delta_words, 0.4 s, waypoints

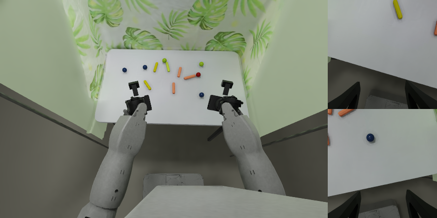R 252 713 328, 11 87 48, 97 0 -24, 58. L -125 716 328, -11 87 48, 97 -1 24, 58. Base. Head 0 66. Camera 984, -1 92 39, 100 1 0

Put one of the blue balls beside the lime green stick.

R right 0 tipaway 0 open 1 L right 0 open 1 B520500500
